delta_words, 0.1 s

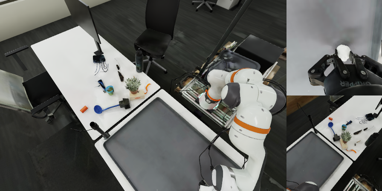R 385 975 -118, 3 100 0, 55 -1 -84, 39. Camera 1002, 0 86 51, 100 0 0

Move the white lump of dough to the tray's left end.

R left 2 down 6 near 6 tipleft 1 close 31
